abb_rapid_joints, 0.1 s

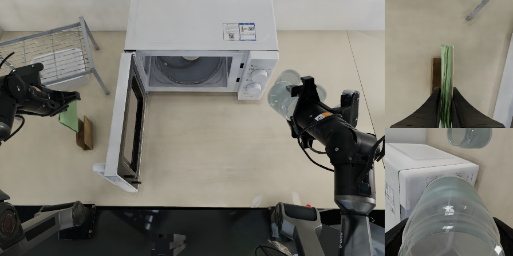R joints -11 49 -48 21 49 62, 254 -279 283, 72 14 -68, -67 -14 -73, 74. L joints 8 74 -60 -4 63 -3, 281 327 214, 31 -1 -95, 22 -97 8, 8. Camera -47 -48 866, 38 2 -93, 1 -100 -2
T_ROB_R: MoveAbsJ [-10.7,49.3,-48.0,20.7,48.8,62.0], vmax, fine, tool0;
T_ROB_R: g_MoveTo 74.5;
T_ROB_L: MoveAbsJ [7.6,74.5,-60.3,-4.2,62.7,-3.0], vmax, fine, tool0;
T_ROB_L: g_MoveTo 7.5;

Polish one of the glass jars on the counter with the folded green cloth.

T_ROB_R: MoveAbsJ [-2.9,45.5,-47.1,19.7,41.7,69.4], vmax, fine, tool0;
T_ROB_R: g_MoveTo 33.3;
T_ROB_L: MoveAbsJ [8.8,70.0,-64.3,-9.9,65.1,-3.1], vmax, fine, tool0;
T_ROB_L: g_MoveTo 0.0;
